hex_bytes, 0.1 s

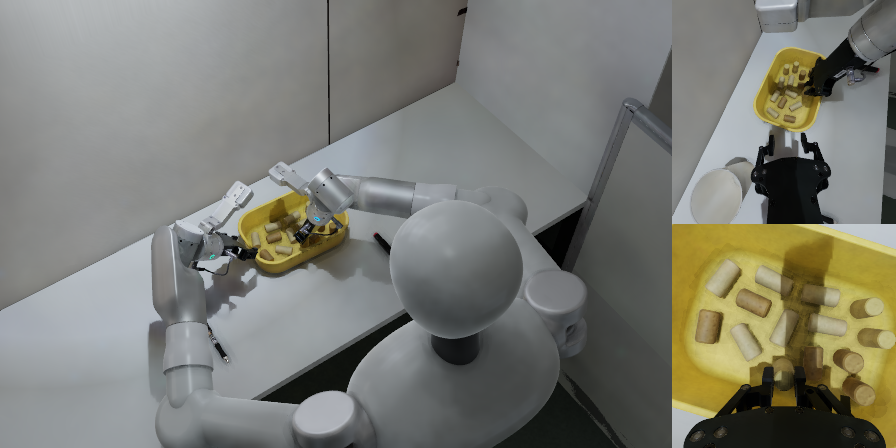R -70 1636 1156, -24 94 23, 67 -2 74, 18. L -206 1571 1083, 36 76 53, 83 0 -56, 49. Camera 1695, 0 81 59, 100 0 0

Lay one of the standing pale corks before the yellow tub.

8337B77427F490980BCFE800800800800800800536
